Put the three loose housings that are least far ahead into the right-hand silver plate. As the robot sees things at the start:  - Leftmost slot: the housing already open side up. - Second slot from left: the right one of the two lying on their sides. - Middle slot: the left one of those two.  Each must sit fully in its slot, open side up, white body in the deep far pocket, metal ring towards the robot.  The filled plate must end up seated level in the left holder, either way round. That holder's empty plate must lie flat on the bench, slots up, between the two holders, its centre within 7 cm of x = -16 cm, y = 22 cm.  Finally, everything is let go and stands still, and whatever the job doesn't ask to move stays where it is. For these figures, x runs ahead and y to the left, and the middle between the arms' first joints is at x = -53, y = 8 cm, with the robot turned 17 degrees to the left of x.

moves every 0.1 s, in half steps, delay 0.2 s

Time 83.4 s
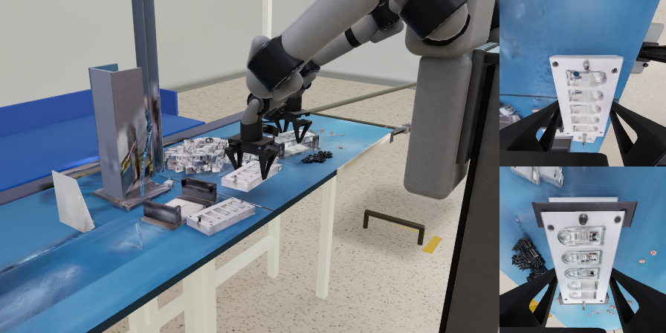C521 R534625628500600500442499581076e589521581 L504621541500600499584499446076e511537466

L523530517
L507518504
L499504502
L500496504
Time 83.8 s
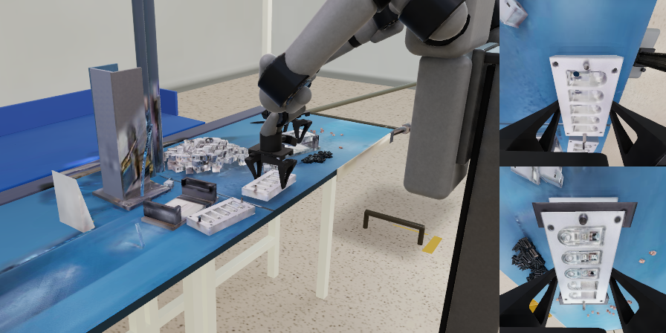C521 R534625628500600501442499581076e589521581 L514630546501600499583498445076e515544472

L500496504
L498496504
L498494504
L498494504
L498494504
L499496502
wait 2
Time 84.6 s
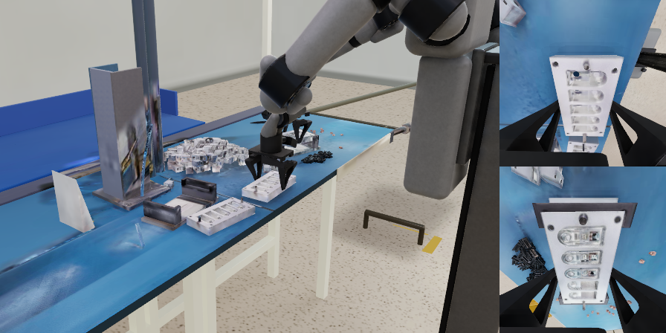C521 R534625627500600501441499581076e589521581 L514630547501600499583499445076e516545473

hold
L500504500
L500508500
L502508501
L503512499
L501514498
L501516498
